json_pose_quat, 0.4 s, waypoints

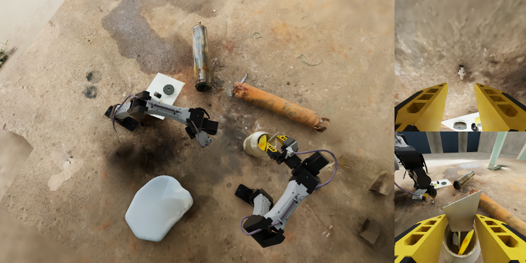R 240 -328 265, 40 87 -28, 91 -41 3, 47. L 145 7 69, 1 0 -100, -90 45 -1, 43. Camera -76 -133 1139, 20 13 -97, 52 -86 0
{"right": {"position": [0.240, -0.328, 0.265], "rotation": [0.317, -0.667, -0.441, -0.510], "gripper": 0.047}, "left": {"position": [0.145, 0.007, 0.069], "rotation": [0.005, -0.527, 0.850, 0.000], "gripper": 0.043}}

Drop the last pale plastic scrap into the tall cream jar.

{"right": {"position": [0.237, -0.328, 0.222], "rotation": [0.330, -0.677, -0.431, -0.496], "gripper": 0.001}, "left": {"position": [0.143, 0.018, 0.020], "rotation": [0.006, -0.538, 0.843, 0.009], "gripper": 0.042}}
